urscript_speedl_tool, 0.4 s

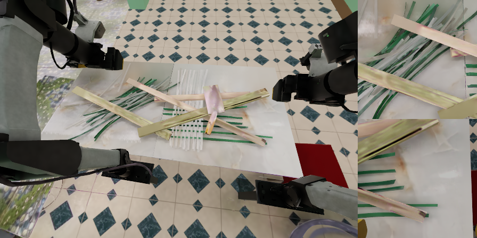R 315 358 258, 7 90 42, 99 0 -16, 82. L -269 304 379, 5 87 49, 99 2 -14, 94. Camera 619, -6 88 48, 100 7 0

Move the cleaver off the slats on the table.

speedl(in_tool([-0.055, -0.130, 0.037, -0.05, -0.02, 0.06]), a=5) # right
rq_move(52) # right
speedl(in_tool([0.000, 0.000, 0.000, 0.00, 0.00, 0.00]), a=5) # left
rq_move(0) # left
